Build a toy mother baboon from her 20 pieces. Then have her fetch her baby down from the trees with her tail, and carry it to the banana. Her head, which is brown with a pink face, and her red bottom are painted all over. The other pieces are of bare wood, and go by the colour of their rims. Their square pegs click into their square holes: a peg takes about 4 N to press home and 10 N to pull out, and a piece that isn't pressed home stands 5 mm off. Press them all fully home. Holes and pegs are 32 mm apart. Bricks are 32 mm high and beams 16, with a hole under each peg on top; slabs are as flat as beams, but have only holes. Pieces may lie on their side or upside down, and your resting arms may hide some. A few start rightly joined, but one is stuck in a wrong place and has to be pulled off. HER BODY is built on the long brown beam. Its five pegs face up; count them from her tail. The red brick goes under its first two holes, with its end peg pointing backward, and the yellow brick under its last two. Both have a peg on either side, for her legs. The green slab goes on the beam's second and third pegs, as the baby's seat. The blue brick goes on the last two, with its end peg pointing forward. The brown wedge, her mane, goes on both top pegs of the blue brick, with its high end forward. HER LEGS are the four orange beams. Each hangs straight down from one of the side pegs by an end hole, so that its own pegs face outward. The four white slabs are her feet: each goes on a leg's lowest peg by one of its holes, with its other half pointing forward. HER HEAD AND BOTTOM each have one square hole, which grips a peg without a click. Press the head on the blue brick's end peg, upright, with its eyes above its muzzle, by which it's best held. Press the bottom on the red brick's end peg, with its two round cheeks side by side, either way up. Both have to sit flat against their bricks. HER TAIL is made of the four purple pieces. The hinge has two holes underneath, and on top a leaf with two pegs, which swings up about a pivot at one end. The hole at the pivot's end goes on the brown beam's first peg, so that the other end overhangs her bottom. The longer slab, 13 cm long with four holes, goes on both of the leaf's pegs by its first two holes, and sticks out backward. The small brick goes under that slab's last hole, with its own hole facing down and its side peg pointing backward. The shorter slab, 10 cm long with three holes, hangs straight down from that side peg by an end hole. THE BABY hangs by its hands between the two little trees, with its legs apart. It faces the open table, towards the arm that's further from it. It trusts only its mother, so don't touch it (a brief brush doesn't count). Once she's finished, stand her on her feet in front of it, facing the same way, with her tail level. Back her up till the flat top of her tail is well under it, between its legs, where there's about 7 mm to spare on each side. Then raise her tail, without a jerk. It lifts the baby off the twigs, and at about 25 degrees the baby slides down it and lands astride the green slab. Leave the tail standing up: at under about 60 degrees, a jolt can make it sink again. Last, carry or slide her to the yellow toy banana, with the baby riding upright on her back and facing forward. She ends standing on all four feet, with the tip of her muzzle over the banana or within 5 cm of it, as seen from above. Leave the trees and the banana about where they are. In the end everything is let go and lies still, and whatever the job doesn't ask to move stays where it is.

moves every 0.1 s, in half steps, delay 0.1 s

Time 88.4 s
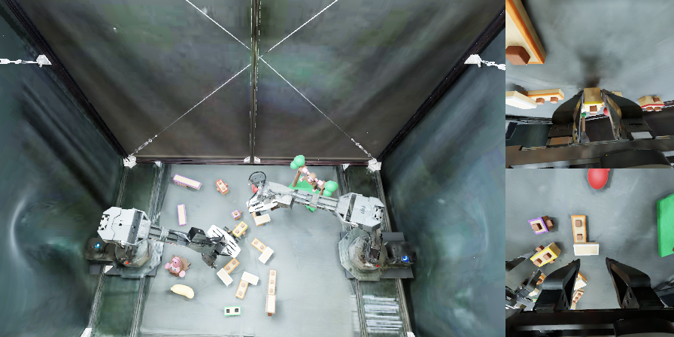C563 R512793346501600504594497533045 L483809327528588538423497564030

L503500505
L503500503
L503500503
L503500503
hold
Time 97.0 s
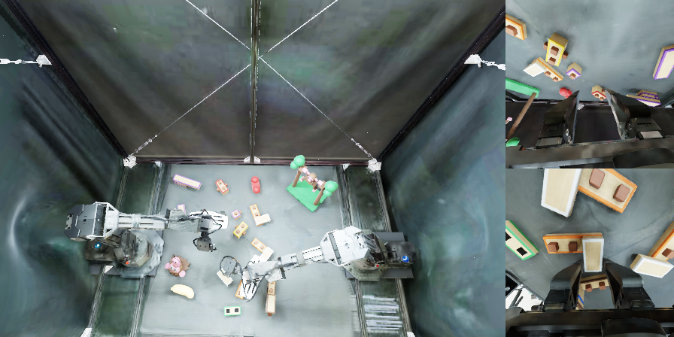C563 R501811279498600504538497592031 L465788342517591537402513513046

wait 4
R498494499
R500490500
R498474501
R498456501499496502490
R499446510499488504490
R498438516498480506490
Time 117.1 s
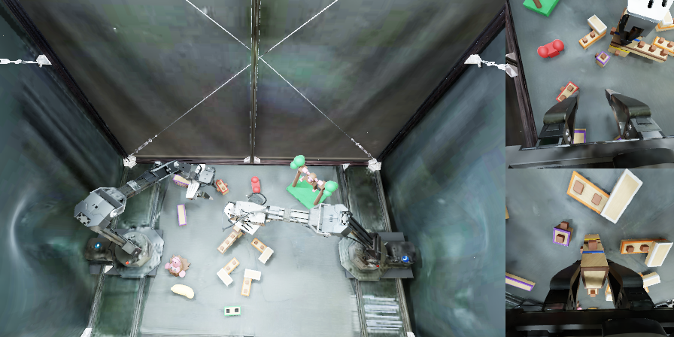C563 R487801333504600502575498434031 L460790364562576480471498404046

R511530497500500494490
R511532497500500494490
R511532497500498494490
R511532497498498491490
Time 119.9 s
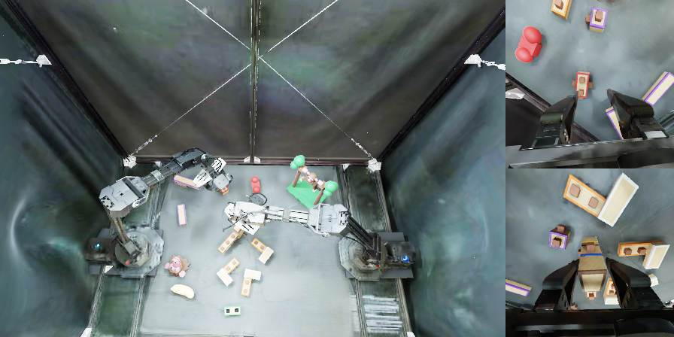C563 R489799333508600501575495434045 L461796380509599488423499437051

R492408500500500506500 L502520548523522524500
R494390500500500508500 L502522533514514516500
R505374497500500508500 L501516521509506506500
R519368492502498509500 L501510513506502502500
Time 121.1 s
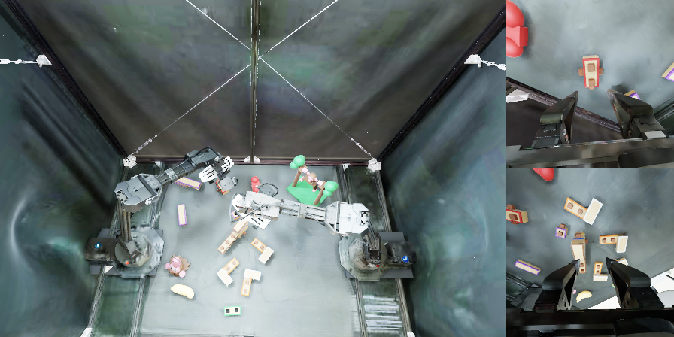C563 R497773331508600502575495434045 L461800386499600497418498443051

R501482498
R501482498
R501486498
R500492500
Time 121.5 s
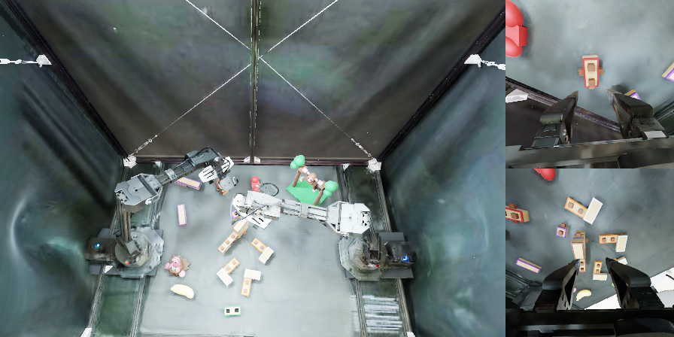C563 R498771331506600502575497434045 L461800386499600496418497443051

hold
hold
hold
L500516500
L502534499
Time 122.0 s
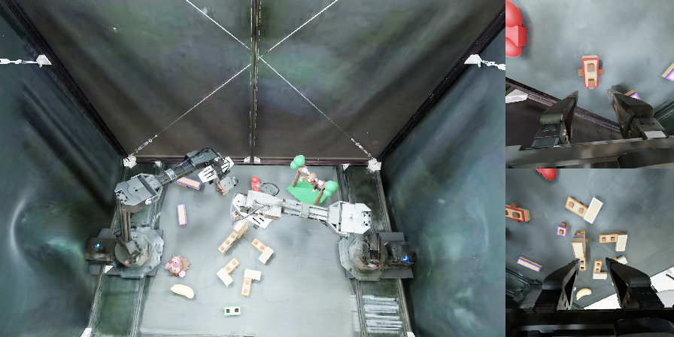C563 R497771331506600502575497434045 L461801386499600497418498443051

L501546498
L501552498
L500546500
L500544500
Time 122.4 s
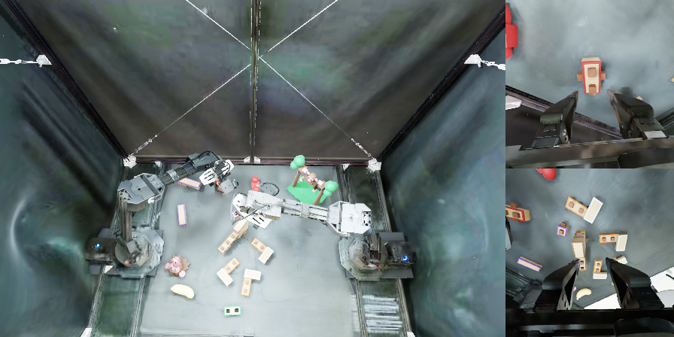C563 R497771331505600502575497434045 L461809386500600497418498443051

L499532498
L499522498
L500512500
L500508500
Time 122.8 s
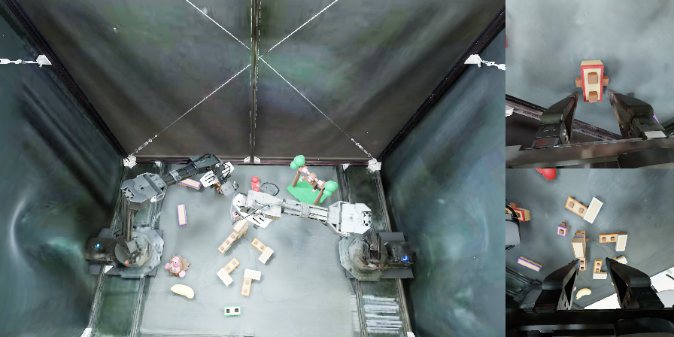C563 R497771331505600502575497434045 L461812386500600497418498443051

L500506500
L500506500
L498504499
L498504499
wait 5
L500500500499500502460
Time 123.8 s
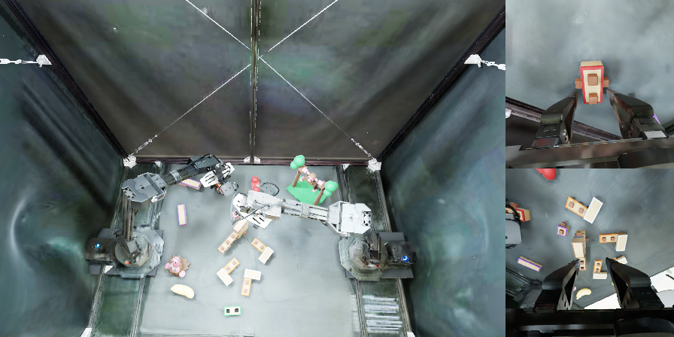C563 R497771331505600502575497434045 L461813386499600496418497443044

L501498498499500502460
L502498501500500500462
L504498501500500500470
L504498501500500500470
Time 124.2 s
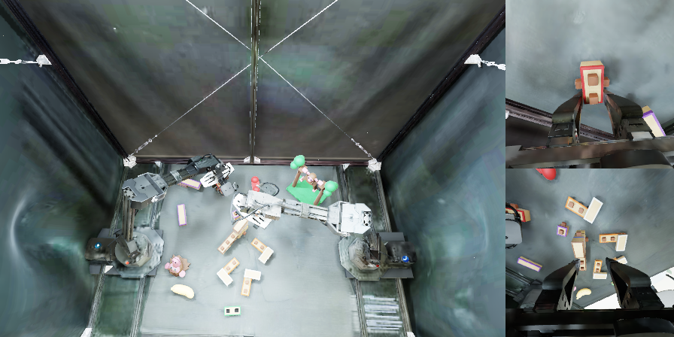C563 R497771331505600502575497434045 L461813386498600496418496443030

L504498501500500500470
L504498501
L504498501
L503498503
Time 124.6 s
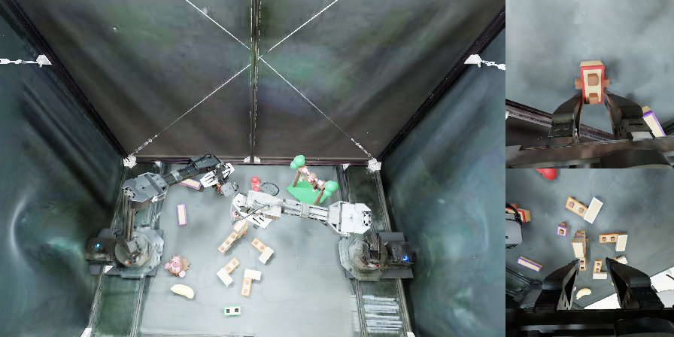C563 R497771331505600502575497434045 L461813386498600496418496443030

hold
L499492502
L499488502
L500474500501498498490
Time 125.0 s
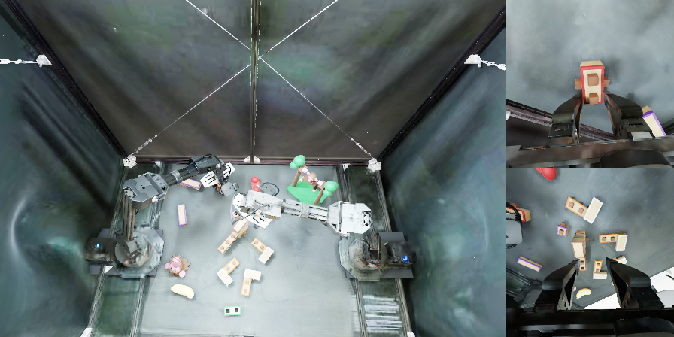C563 R497771331505600502575497434045 L461813386498600496418496443030

L502458501501494498490
L505446497503480497490
L508436492503468497490
L513444483503448495490
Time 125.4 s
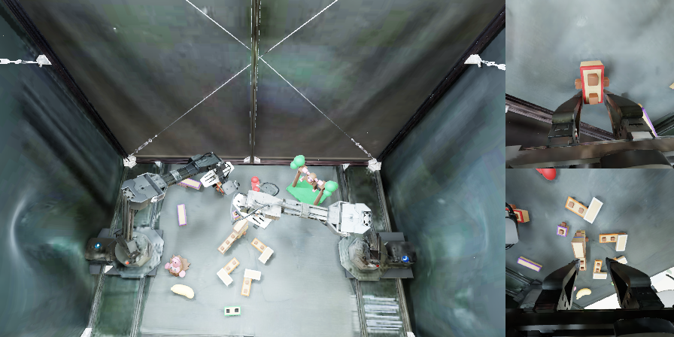C563 R497771331505600502575497434045 L461808384497600494425494434030

L514454477503434497490
L515466473503424497490
L516472469503420497490
L517474467505418495490
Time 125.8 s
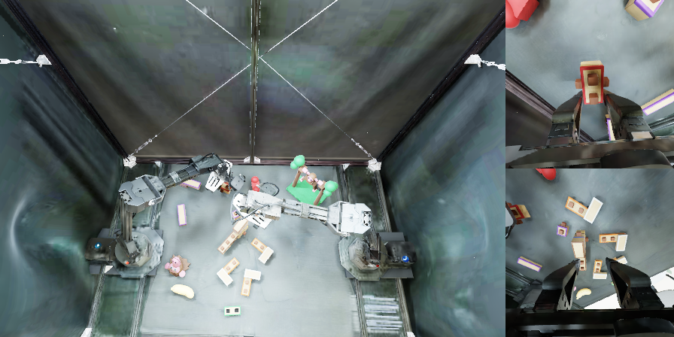C563 R497771331505600502575497434045 L464804378500600495471495404030

L513478466503416495490
L510482463503416497490
L509484465502416499490
L510484463502418499490
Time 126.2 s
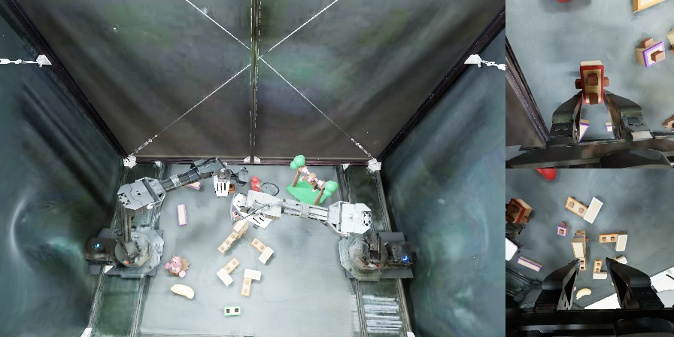C563 R497771331505600502575497434045 L467803372502600497520496402030

L510482461501418496490
L508482463503418497490
L509484465503416497490
L509490465501422498490
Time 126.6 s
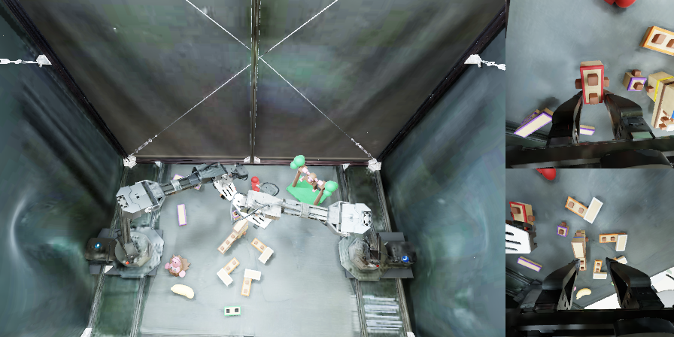C563 R497771331505600502575497434045 L470802365503600499569497428030

L508494469502426499490
L505508474502442499490
L503516480503458497490
L498524491503476497490
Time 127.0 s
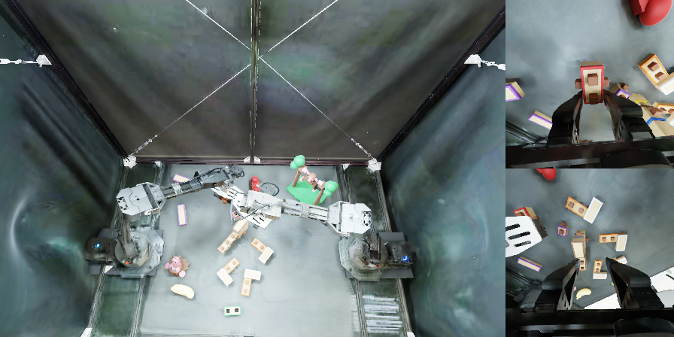C563 R497771331505600502575497434045 L472805360503600500592497461030

L497528497502490499490
L494524500
L492522500
L490516499
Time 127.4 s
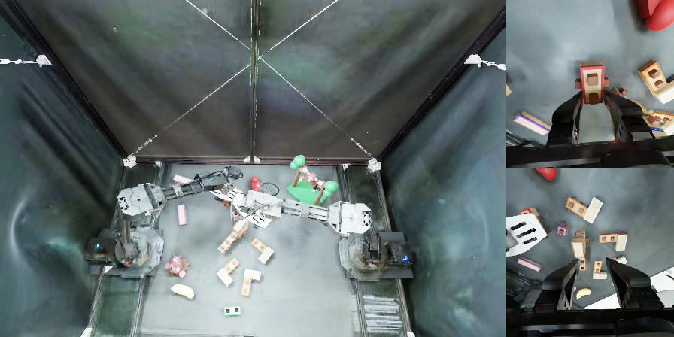C563 R497771331505600502575497434045 L473808360505600502593496465030

L490512499
L489510501
L492508500
L490508499
L490508499
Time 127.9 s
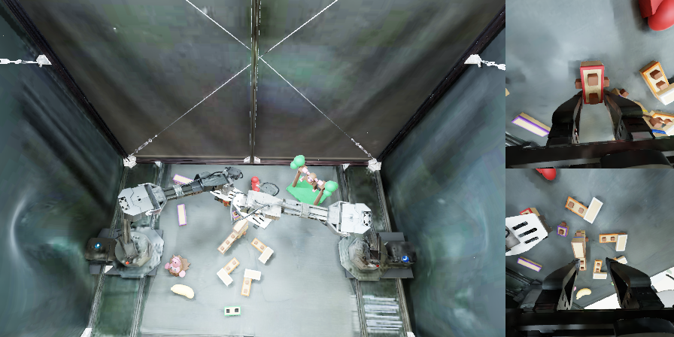C563 R497771331505600502575497434045 L473808360505600502593496465030

L492506500
L496502501
hold
hold
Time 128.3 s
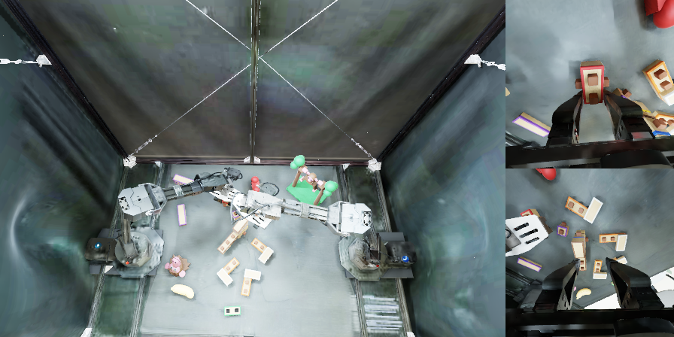C563 R497771331505600502575497434045 L472809360504600502593497464030

hold
L500506500
L500510500
L500516500501500498490
L499516502
L499516502
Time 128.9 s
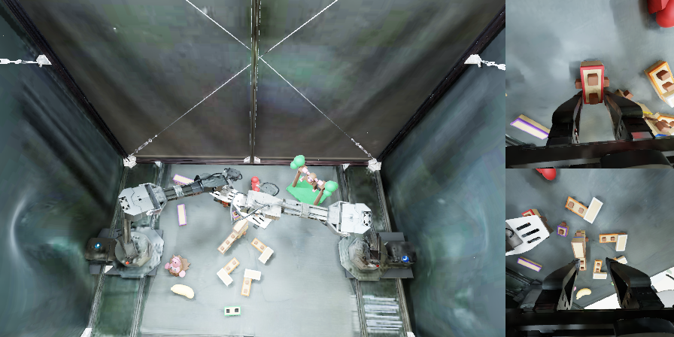C563 R497771331505600502575497434045 L472811360505600502593496464030

L499514502
L498512501501500498490
L498508501
L498504501
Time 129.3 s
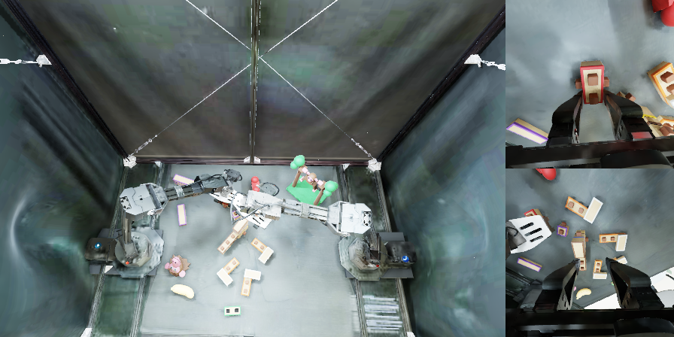C563 R497771331505600502575497434045 L472813360505600503593496464030

hold
hold
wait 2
R505502503506494500500 L499500502500500500522
R512504509512490501500 L499500502500500500522
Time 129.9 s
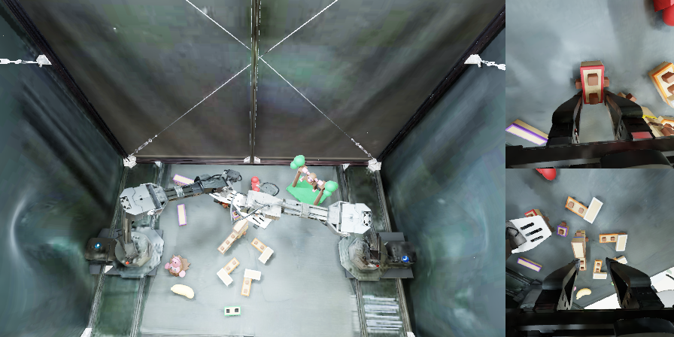C563 R498771331506600503576497435045 L472813360505600502593496464033

R527510517525476500500 L499500502500500500518
R535512524533464500500
R546514529544448499500 L500496500
R556514531549438496500 L501490498
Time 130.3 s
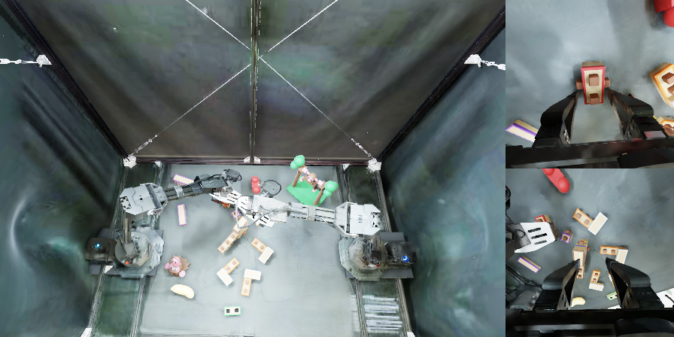C563 R505773337502597525589510456045 L471813360505600502594496465051

R556514529549434494500 L501476498
R553512528550432492500 L502462501
R550514521546430489500 L505438497
R548514515545428487500 L508414494503502495500
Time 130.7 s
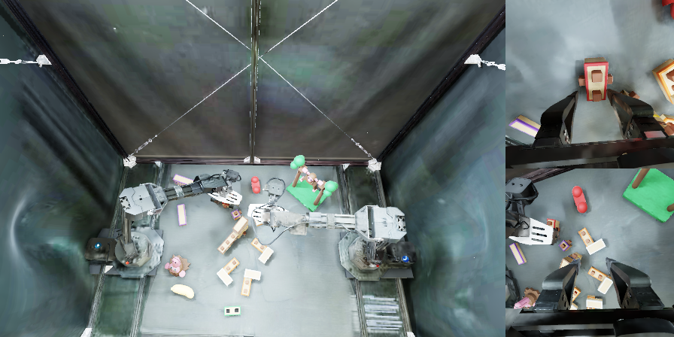C563 R513774341491587548599513494045 L470811359502600501594498465051

R540514506538434487500 L500404467503506495500
R533514500535440486500 L492402444503510495500
R525516498526456488500 L474412409502514494500
R516514496519468490500 L455426385501516498500
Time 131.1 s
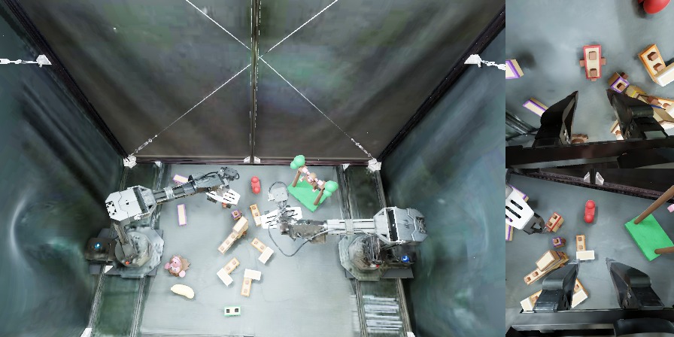C563 R519774342477577560595504531045 L467796351504600502592497460051

R507514496510482494500 L461446378501518498500
R503512497503490495500 L472460377500522500500
R499510498501496496500 L508478382500526500500
R501510498 L537488388500528500500
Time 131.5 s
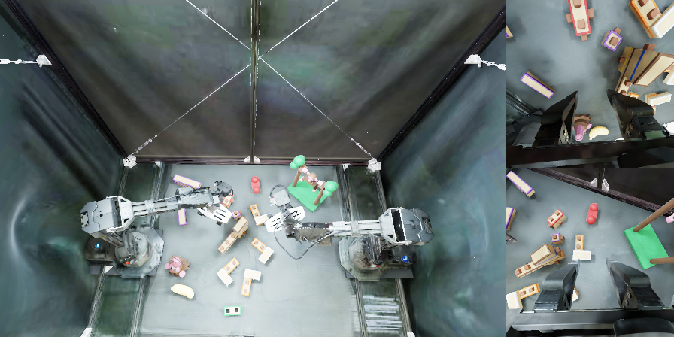C563 R520775341474575561593502538045 L463789331504600501586497449051

R501510498 L555506399500526500500
R501510498 L564520411500524500500
R499510498 L551530439500518500500
R499510498 L537530460501510498500
